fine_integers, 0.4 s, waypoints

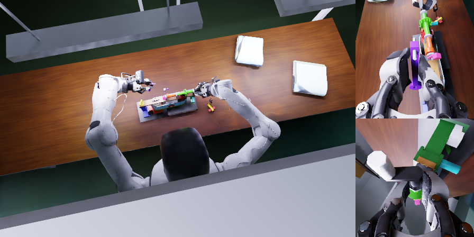R 511 -193 193, 40 48 -78, -88 -2 -47, 18. L 546 83 321, 0 -91 -41, -99 7 -14, 10. Camera 63 16 1425, 23 -4 -97, -20 -98 -1
51125,-19289,19268,-18697,16086,174,1817,54603,8303,32118,14141,-16519,10614,983

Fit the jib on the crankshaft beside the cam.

51135,-19300,19270,-18696,16088,168,436,55388,-1296,30549,13067,-13107,11465,0
